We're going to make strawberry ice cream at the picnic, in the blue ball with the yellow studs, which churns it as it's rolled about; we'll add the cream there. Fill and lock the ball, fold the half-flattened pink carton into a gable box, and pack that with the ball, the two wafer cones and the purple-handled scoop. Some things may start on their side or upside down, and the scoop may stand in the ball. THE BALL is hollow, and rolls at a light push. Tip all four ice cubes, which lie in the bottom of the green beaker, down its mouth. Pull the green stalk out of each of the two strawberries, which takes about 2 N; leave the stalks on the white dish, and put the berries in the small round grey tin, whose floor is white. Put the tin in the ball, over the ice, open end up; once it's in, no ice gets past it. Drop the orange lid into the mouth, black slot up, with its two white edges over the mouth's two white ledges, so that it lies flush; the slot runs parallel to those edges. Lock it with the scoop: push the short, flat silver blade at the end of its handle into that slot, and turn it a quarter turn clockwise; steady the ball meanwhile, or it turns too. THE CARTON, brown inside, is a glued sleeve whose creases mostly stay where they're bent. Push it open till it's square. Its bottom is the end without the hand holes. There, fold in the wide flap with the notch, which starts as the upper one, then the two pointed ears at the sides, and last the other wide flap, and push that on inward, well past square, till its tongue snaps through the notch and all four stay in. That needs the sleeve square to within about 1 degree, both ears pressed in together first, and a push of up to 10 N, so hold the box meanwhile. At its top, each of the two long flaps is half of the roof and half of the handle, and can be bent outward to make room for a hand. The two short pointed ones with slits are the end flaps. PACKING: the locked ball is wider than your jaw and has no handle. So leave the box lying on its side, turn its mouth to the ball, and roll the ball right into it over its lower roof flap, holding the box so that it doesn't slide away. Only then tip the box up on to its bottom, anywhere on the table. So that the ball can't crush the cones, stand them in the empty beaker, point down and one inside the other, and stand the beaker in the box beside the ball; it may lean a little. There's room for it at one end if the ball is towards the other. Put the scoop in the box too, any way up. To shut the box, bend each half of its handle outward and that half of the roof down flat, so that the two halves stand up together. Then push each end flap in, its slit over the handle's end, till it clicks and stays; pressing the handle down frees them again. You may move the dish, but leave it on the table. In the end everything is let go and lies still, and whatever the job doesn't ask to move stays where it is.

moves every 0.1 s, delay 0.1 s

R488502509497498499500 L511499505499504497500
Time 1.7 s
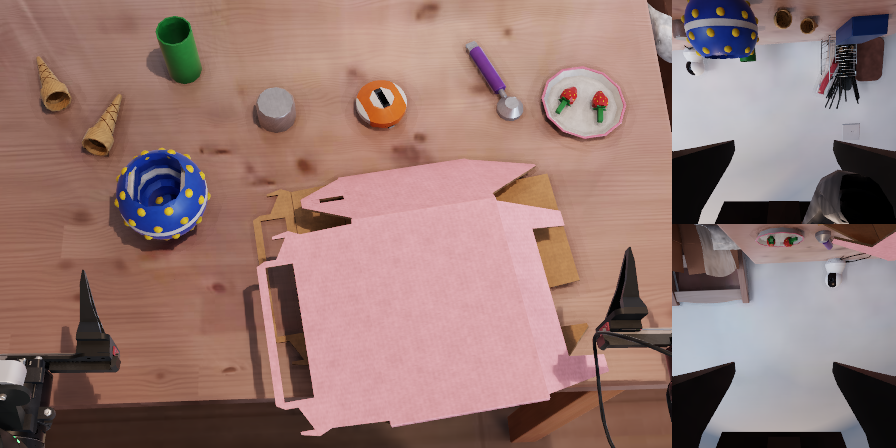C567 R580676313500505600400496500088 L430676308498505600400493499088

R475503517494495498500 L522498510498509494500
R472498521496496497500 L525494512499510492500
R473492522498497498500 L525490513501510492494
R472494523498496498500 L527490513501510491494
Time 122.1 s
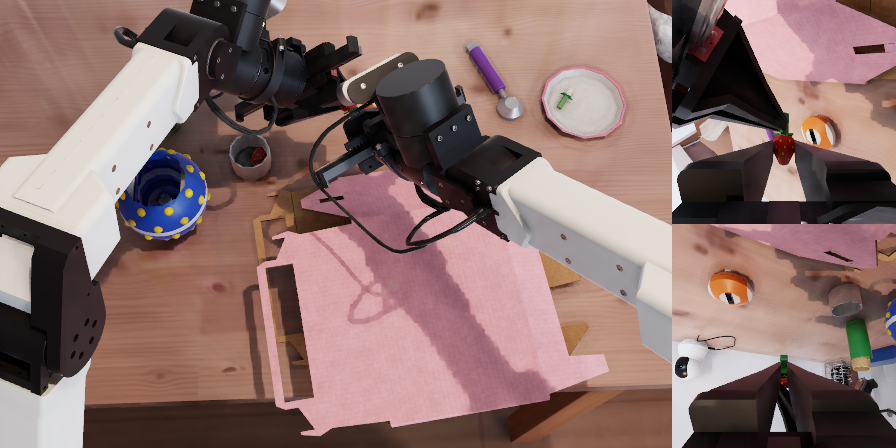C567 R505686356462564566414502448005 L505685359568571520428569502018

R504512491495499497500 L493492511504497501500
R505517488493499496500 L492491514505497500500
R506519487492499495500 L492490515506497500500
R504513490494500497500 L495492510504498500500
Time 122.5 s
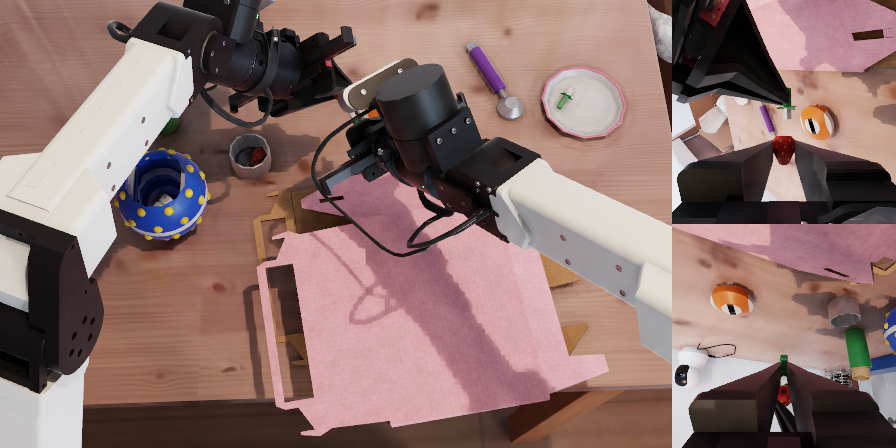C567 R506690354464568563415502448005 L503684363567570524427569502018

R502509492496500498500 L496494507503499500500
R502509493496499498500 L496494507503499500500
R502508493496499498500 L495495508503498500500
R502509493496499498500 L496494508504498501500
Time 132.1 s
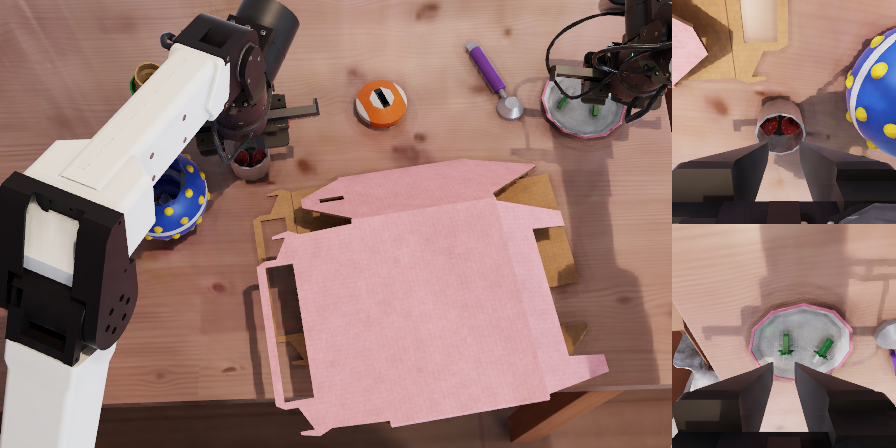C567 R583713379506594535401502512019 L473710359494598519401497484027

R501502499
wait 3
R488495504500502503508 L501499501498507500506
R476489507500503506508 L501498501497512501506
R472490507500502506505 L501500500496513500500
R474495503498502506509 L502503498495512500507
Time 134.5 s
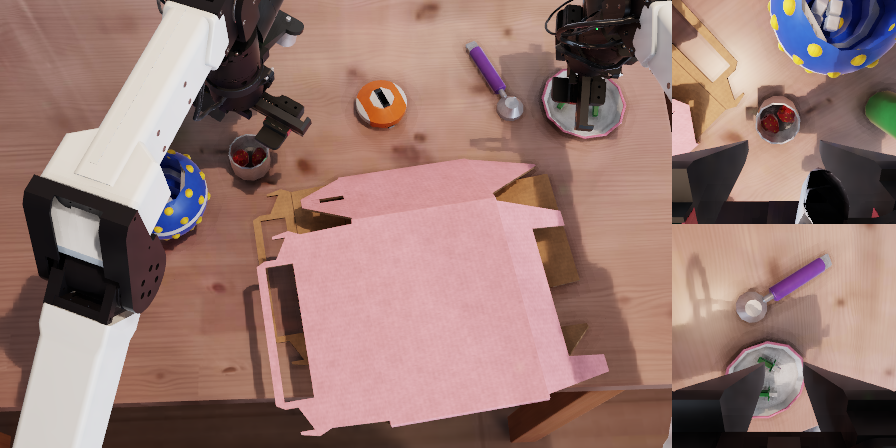C567 R568706382497595530509470595034 L473705360499600503415497553063

R501500499499505502500 L502504497497502499500
R500500499 L503504498
R500502498 L503504497
R500501498 L503504498
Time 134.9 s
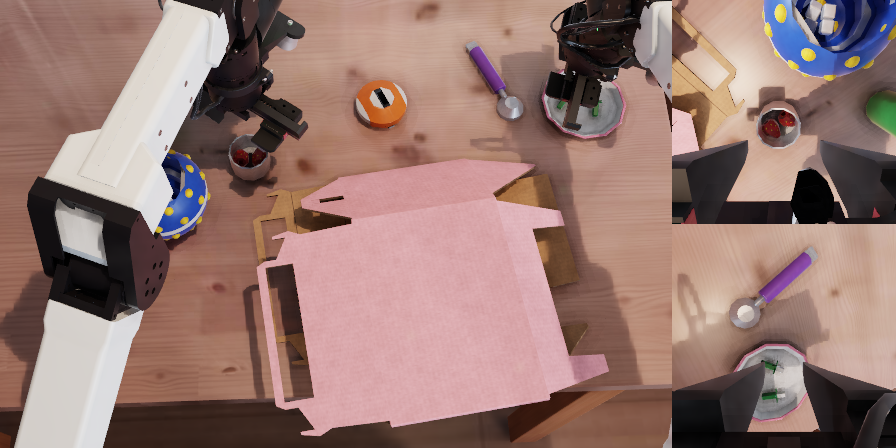C567 R568706382496595530525472592034 L473705359499600500418499557064

R500501498 L503504498
R500502498 L503504498
R500502498 L503504498
R500502498 L504503499
R500502498 L504503499
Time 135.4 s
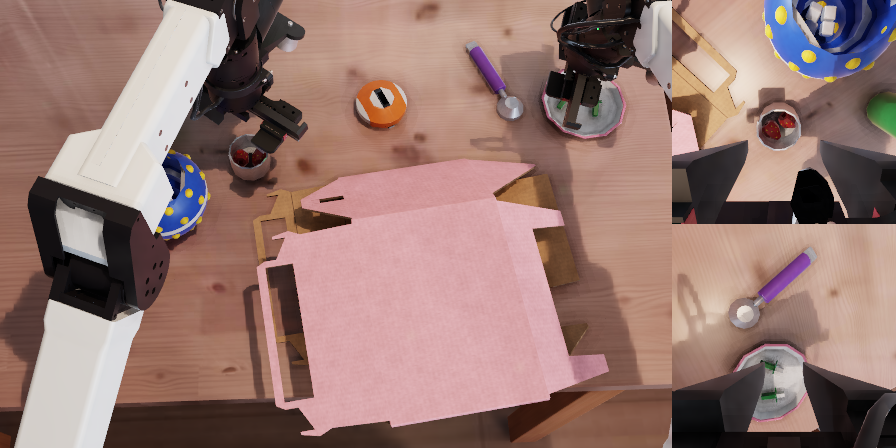C567 R568706382496595531525471592034 L473705359498600500418499557064

R500502498 L503503498
R500502498 L503504498
R500502498 L503504498
R500502498 L503503499
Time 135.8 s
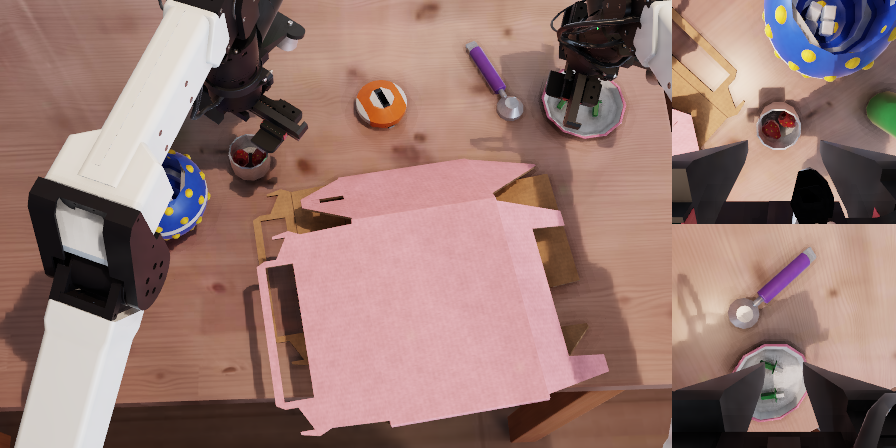C567 R568706382496595531526471592034 L473705359498600500418499557064

R500501498 L504504499
R500502498 L504503499
L503504498
L503504498
L503504498
L503504498
L503504498
L503505498
L503505498
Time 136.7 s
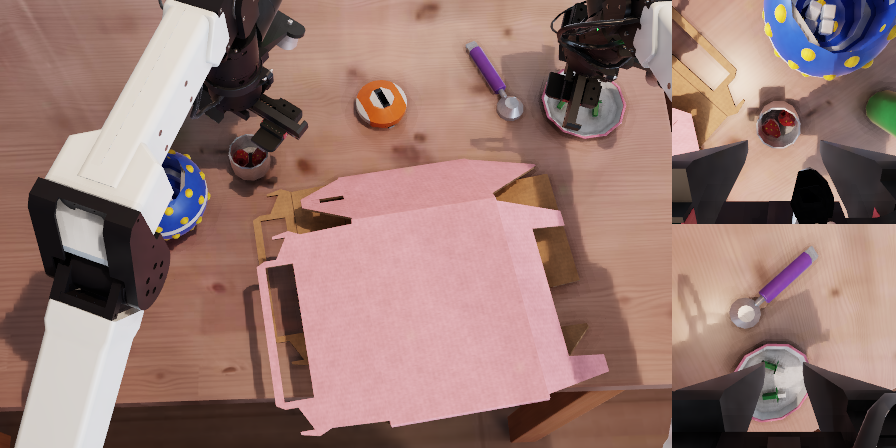C567 R568706382496595530526472592034 L473705359499600500418499557064

L503503499
L503503500
L503502499
L502503499
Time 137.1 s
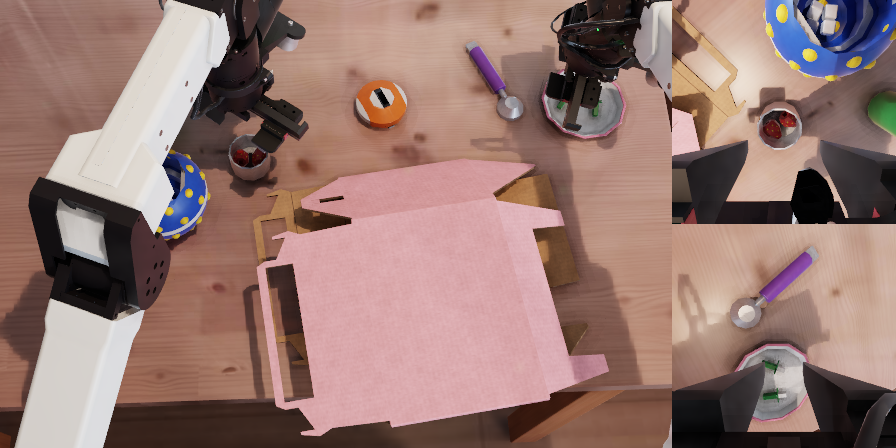C567 R568706382496595530526472592034 L473705359499600500418499557064

L502503499
L503503499
L503502499
L503502499
R500500500500508503500 L503513499
R500500500500515505500 L503523499500501498500
R500499501500519507500 L504523501501501497500
R500498502500521507500 L505517504502501497500
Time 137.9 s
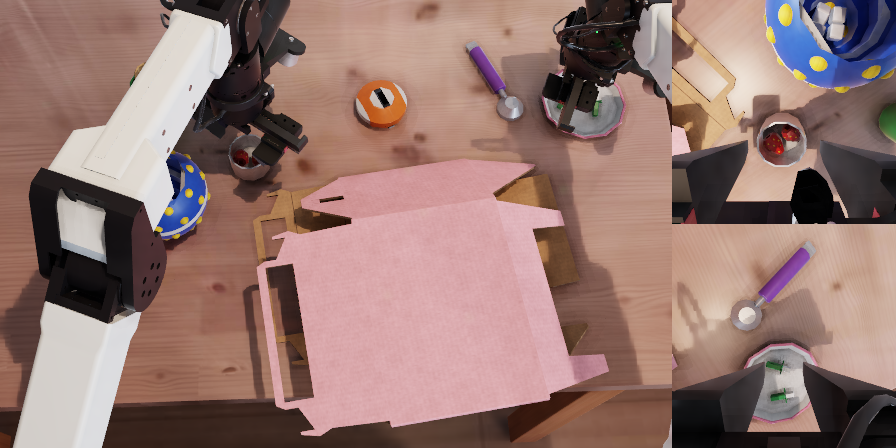C567 R568707381496596529534474590034 L473710357498600497418500557064

R500497502500521507500 L504511504502501497500
R500497502500521507500 L503507503
R500497501499536513500 L503502502501500498492
R500498501499551518500 L503499502501500499492
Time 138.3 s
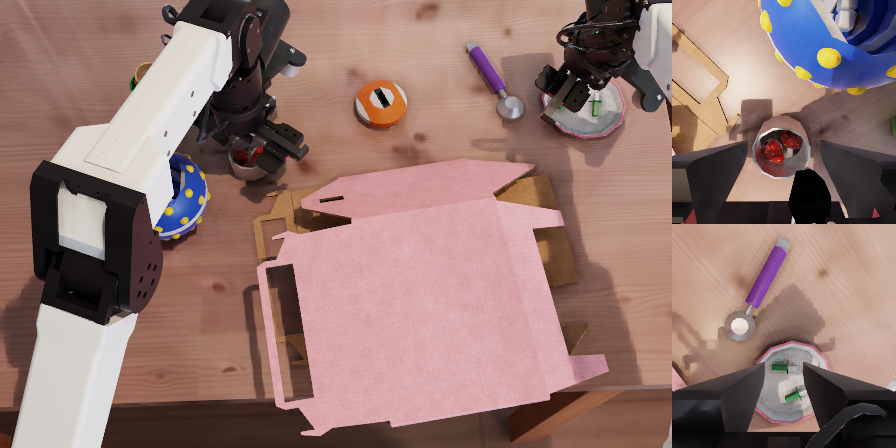C567 R569707381495596529562481576034 L473716358499600498418501558063

R486492505499539516506 L503499501500500499484
R472485509499520512505 L503499501500500499484
R472486507500507508500 L502501499500500499484
R473493502497503507500 L502502498499500499484
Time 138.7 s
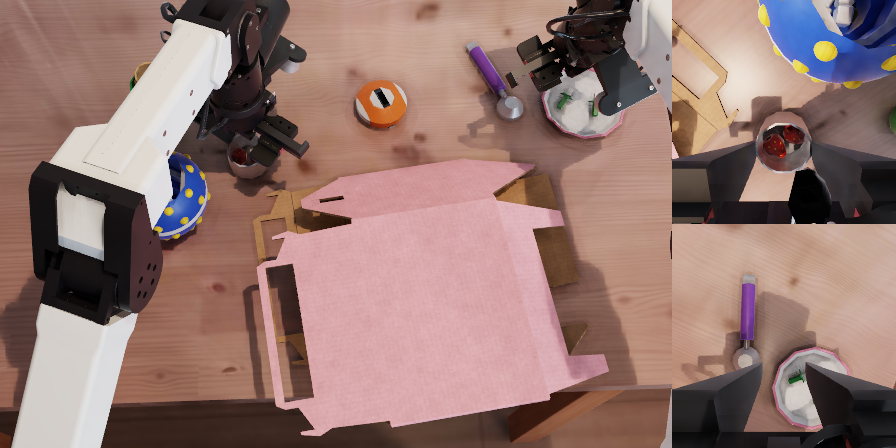C567 R563704384491595531589494545038 L473715359500600500418500558047

R476493503497503506500 L502502499499500499492
R475492504498503506500 L502502499499500499492
R480495501498502504500 L502502499499500499492
R490499499498501502500 L502496499
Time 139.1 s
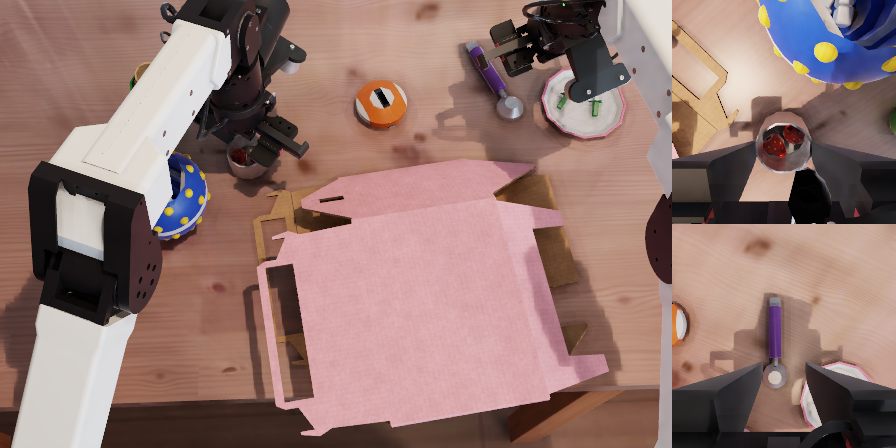C567 R554700386486594530591500542038 L473715359500600500418500558047

R497501498 L502491499
R499501499 L502489498
L502495498
L502496498
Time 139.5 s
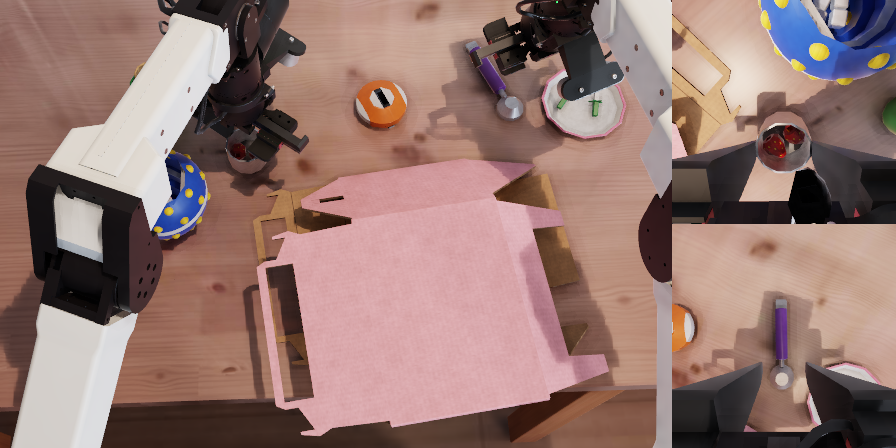C567 R553700385485595529591501541038 L473712359500600500418500558047

L502496498
L502494498
L502493498
L503493499
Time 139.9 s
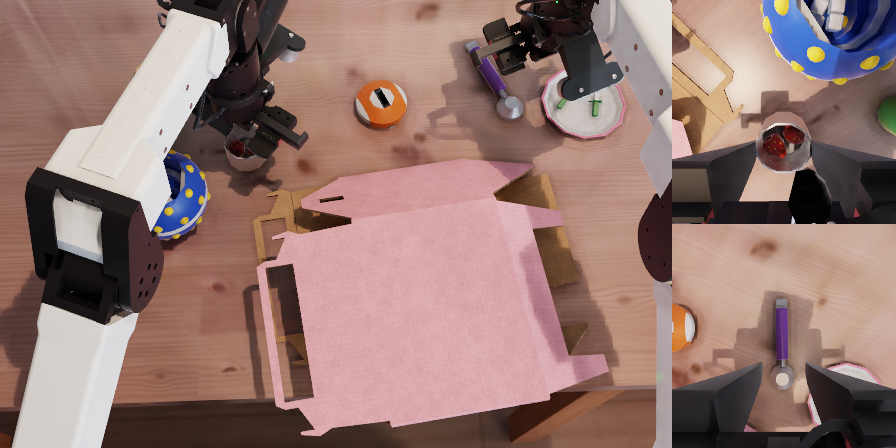C567 R553700385485595529591502542038 L473709359500600500418500558047

L502498498
L502501498
L502502498
L503501499
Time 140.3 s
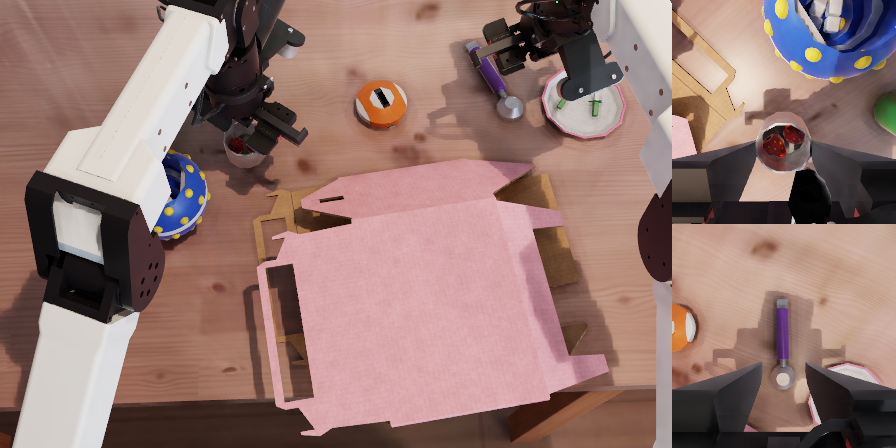C567 R553700385485595528591502542038 L473708359500600499418500558047

L503501499
L503501499
L502502498
L502502498
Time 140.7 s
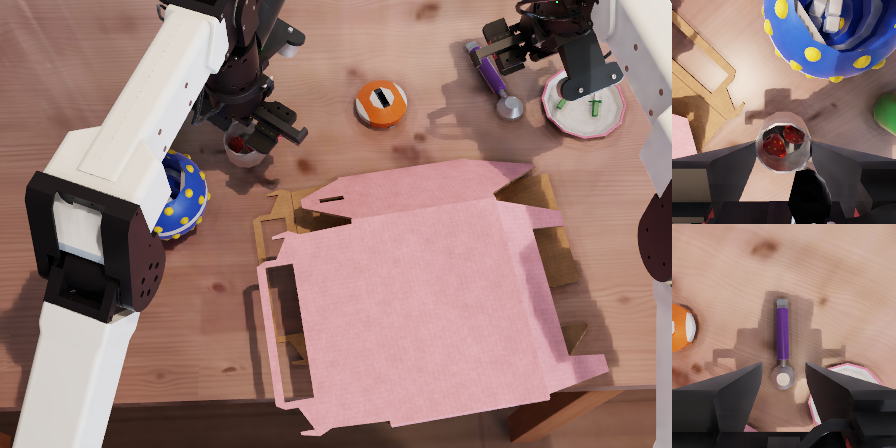C567 R553700385485595528591502541038 L473708359500600499418500558047

L503501499
L504499501
L503499501
L503500500
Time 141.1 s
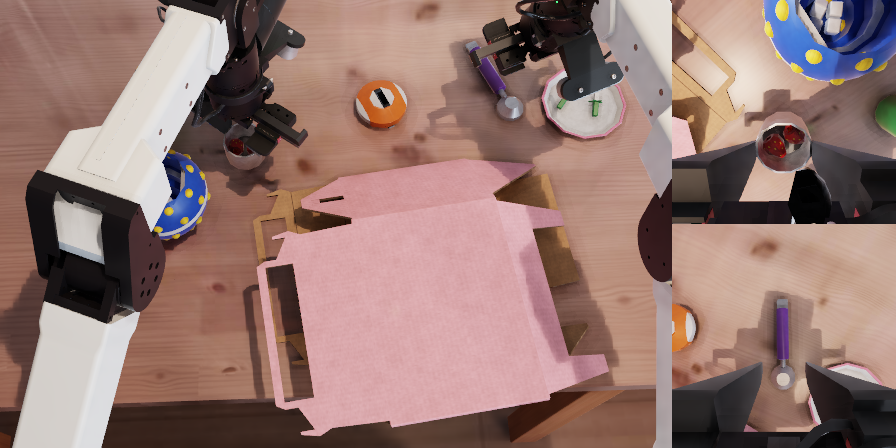C567 R553700385485595528591502541038 L473708358500600499418500558047

L503500500
L503500500
L503501499
L503502498
L503501499
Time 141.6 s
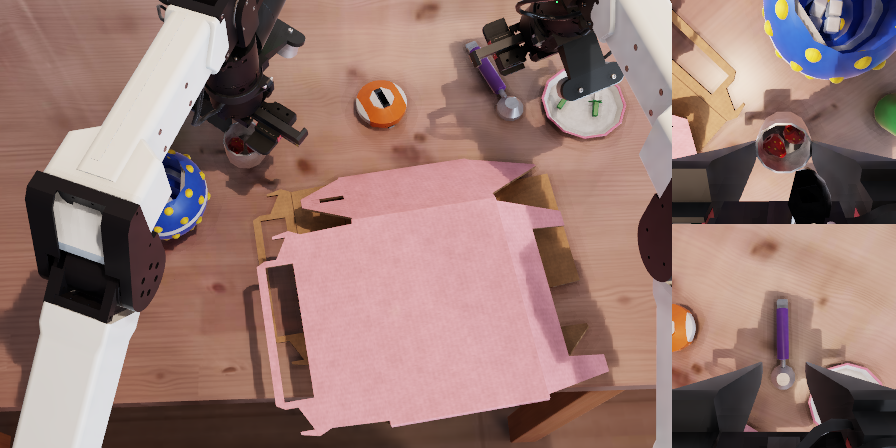C567 R553700385485595528591502541038 L473708359500600499418500558047

L503500500
L503500500
L503501499
L503501500
L503501500
L503500500
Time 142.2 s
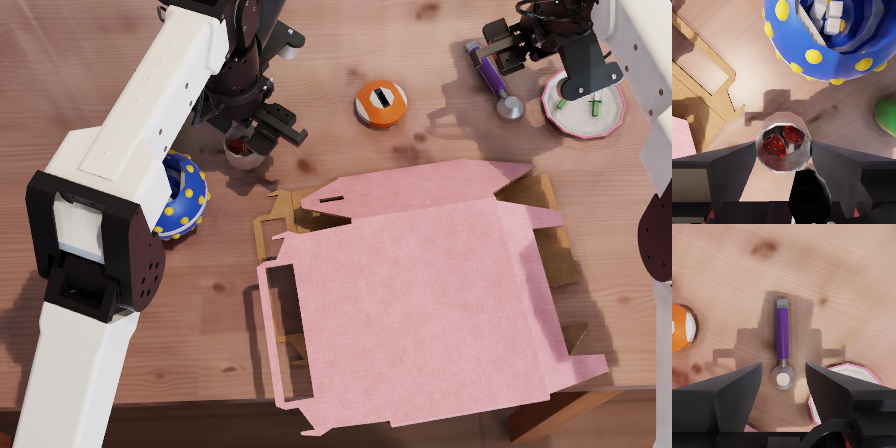C567 R553700385485595528591502541038 L473708359500600499418500558047

L503501499
L503501499
L496480496502506498490
L489460494505512498490
L484443494507515498490
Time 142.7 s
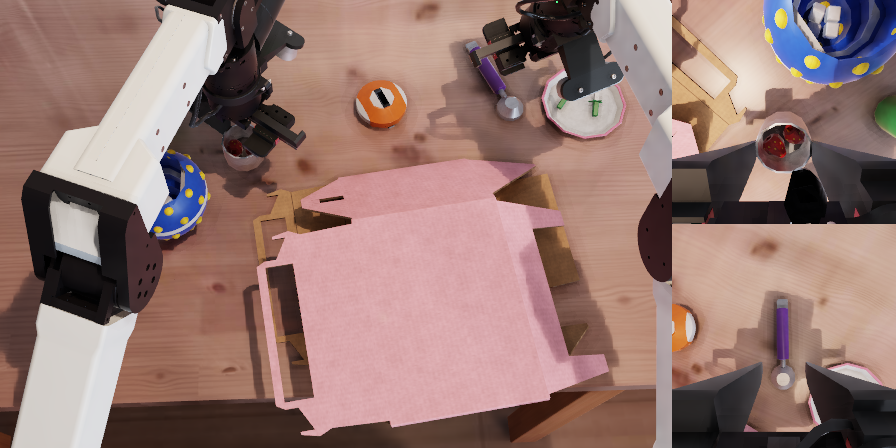C567 R553700385485595528591502541038 L472705357500600499420501561047

L482441494507516498490
L481459490503518500490
L479471488500519501490
L479486485498520502490
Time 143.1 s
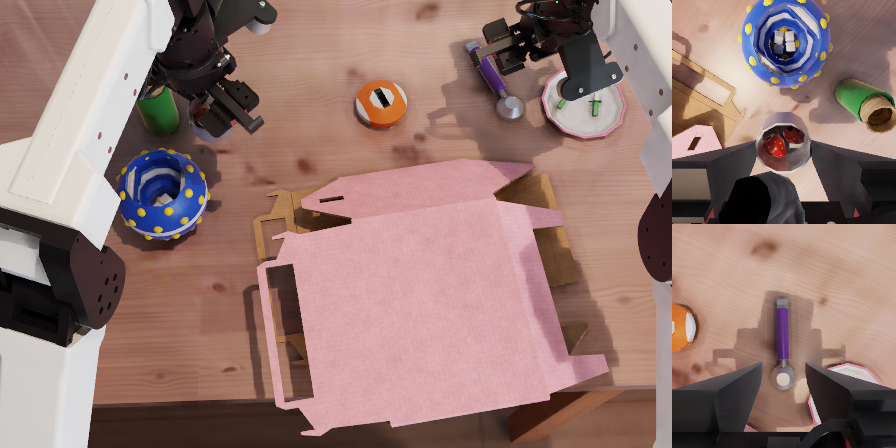C567 R553700385485595528591502541039 L466687355503600507431497573047

L478495483497521502490
L480502484498521501490
L483506488499519500490
L487506491499516500490
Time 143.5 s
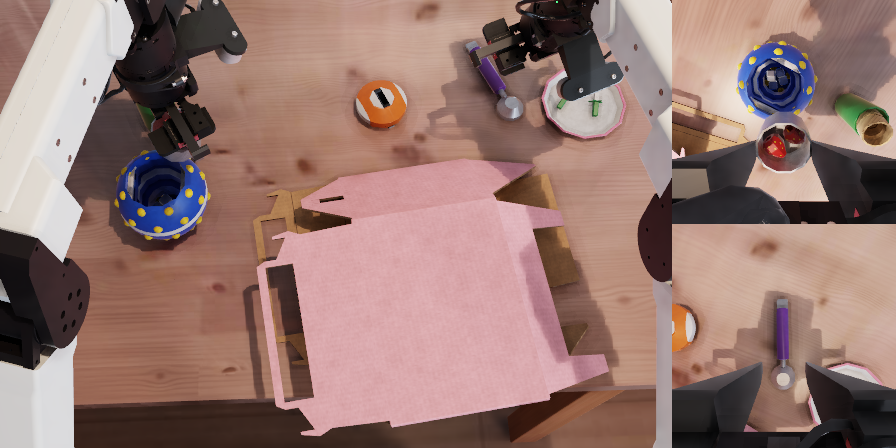C567 R553700385485595528591502541039 L456685348501600501453499588047

L491505493500513499490
L494504494500510499490
L495503496500508499490
L497503497500507499490
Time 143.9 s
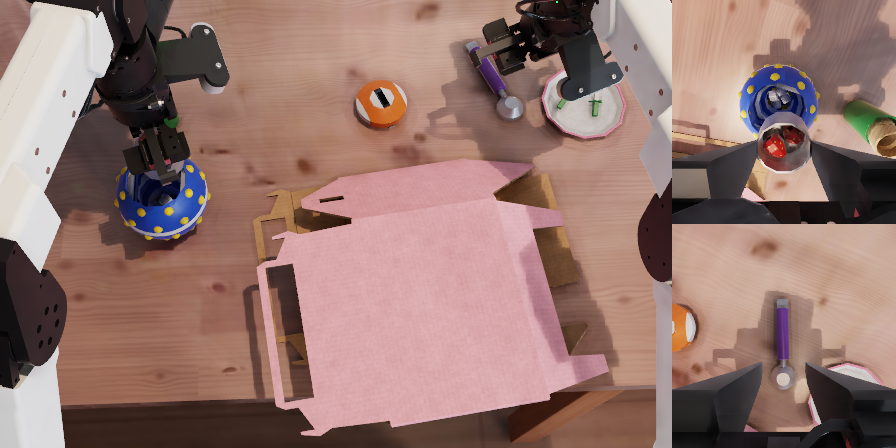C567 R553700385485595528591502541039 L452688344500600499466501594047

L497502496500506499490
L497502496500506499490
L496501496500505499490
L497501497500505499490
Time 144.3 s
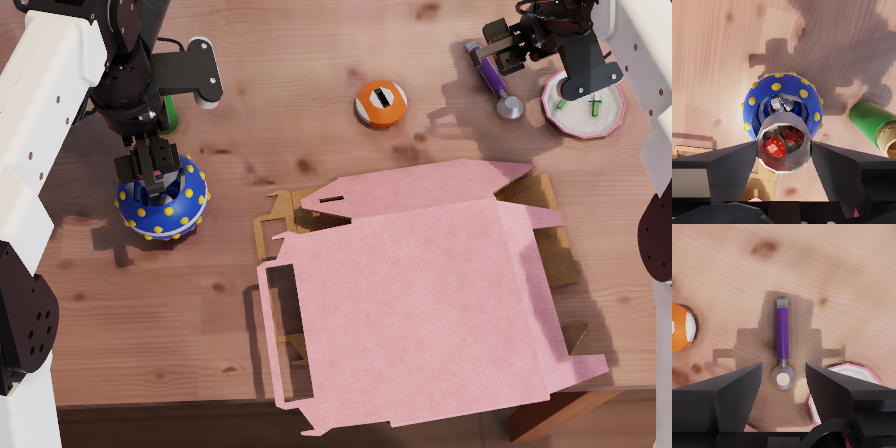C567 R553700385485595528591502541039 L451689343500600498472502596047

L499500499500503499490
hold
L501498500
L501498500
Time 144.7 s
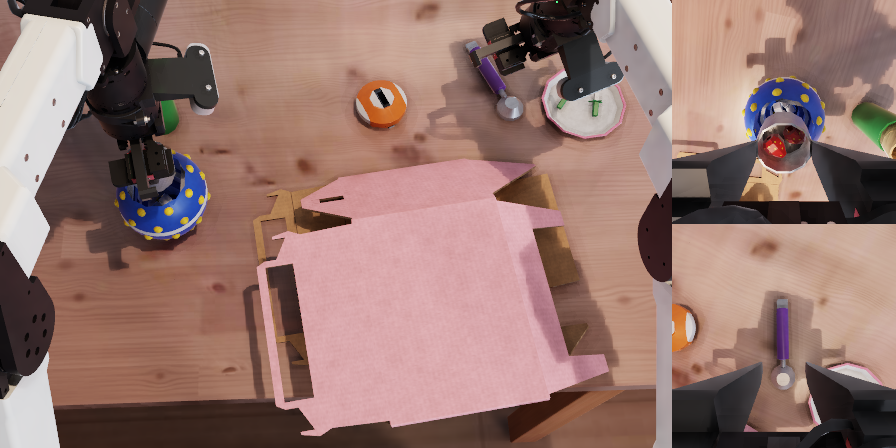C567 R553700385485595528591502541039 L450690342500600497476503597047

L501498500
L501498500
L501498500
L502499500
L502499500
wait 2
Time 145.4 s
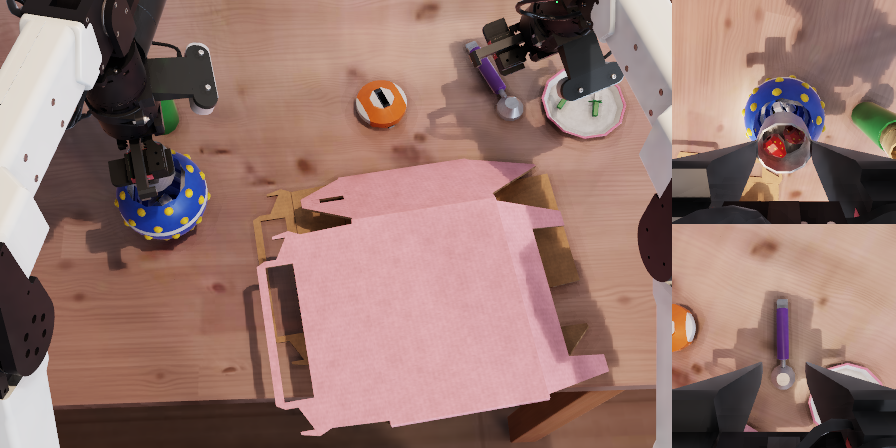C567 R553700385485595528591502541039 L450690342500600497476503597047

L501499500501500499490
L501499499
L501505500
L501511500
L501514500
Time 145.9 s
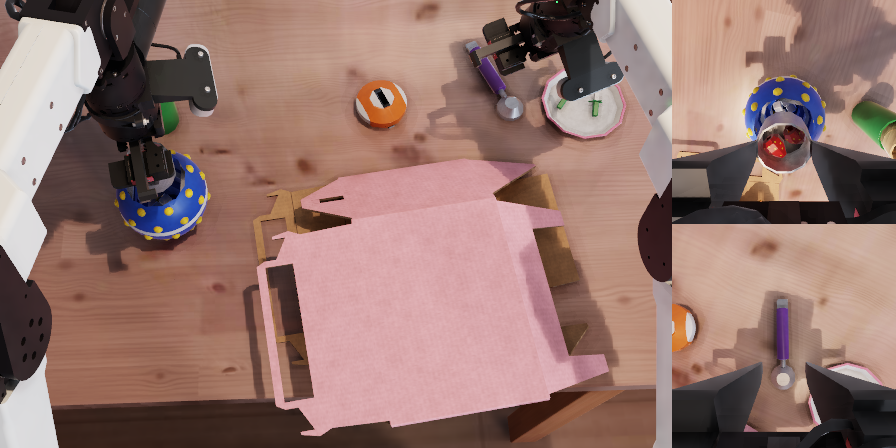C567 R553700385485595528591502541039 L450691342500600498476502597047

L501513501
L501514502
L501515502
L501516501
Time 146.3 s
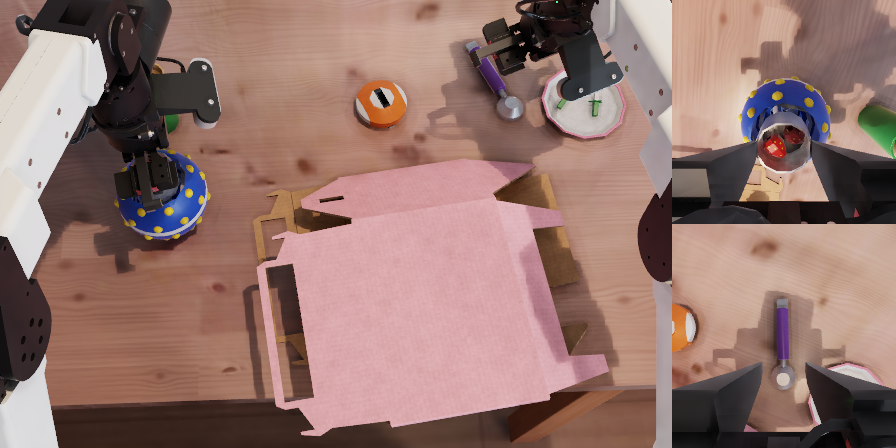C567 R553700385485595528591502541039 L450696342500600498476502597047

L501516501
L501510501
L501505501501500499514
L501502500501500500507
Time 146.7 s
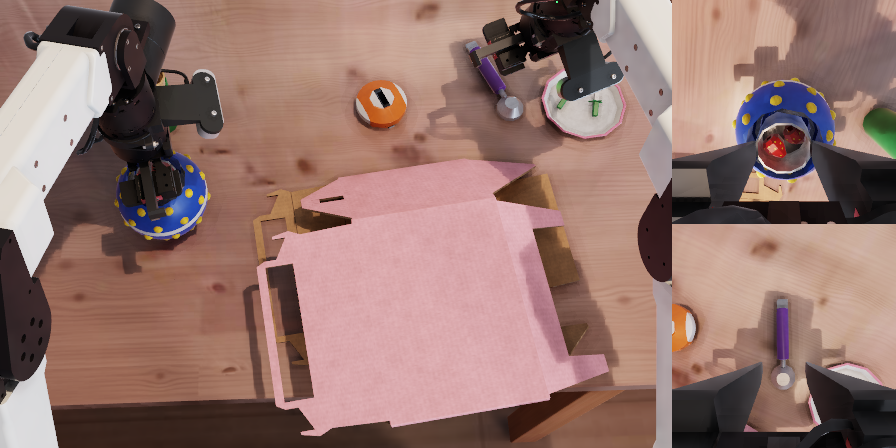C567 R553700385485595528591502541039 L450700342501600498476502597048

hold
hold
hold
hold
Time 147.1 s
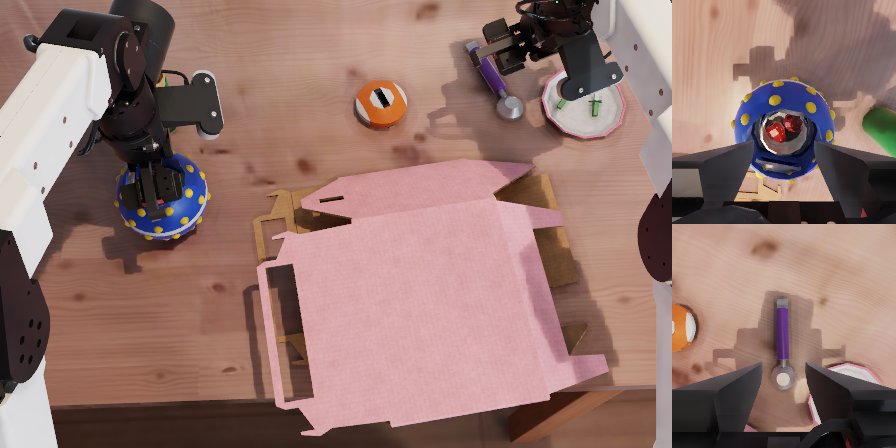C567 R553700385485595528591502541039 L450700342501600499476501597054

L500495500
L500489500
L500485499
L499484498
